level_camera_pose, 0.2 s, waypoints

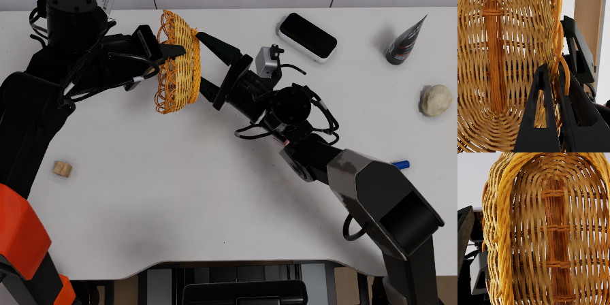R -55 674 374, -79 -15 59, -29 94 -15, 94. L -77 618 351, 72 51 47, 54 -84 7, 6. Camera 909, 0 96 30, 100 0 0
R486668344421485559471594485094 L481655338572551547554416507006

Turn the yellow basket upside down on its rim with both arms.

R486669344421487560472595484055 L481655338572551547554416507000
